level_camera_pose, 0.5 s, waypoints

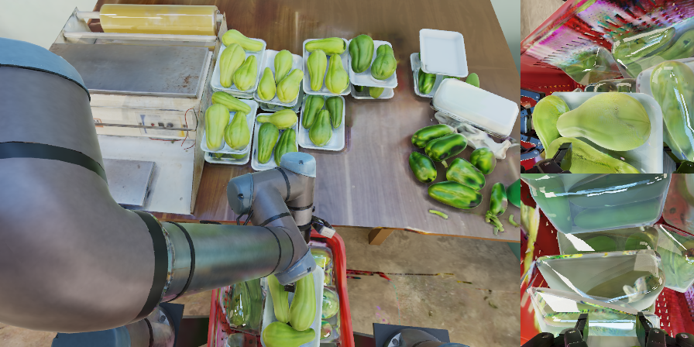R 25 803 -74, 22 69 69, -97 11 20, 53. L 46 766 86, -3 75 -67, 21 66 72, 87. Camera 752, -4 89 44, 100 5 0
R506701232522569569403511520053 L511691272497575433521566572087

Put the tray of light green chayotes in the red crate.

R506703232522569569403511520052 L512693271497575434521565573087
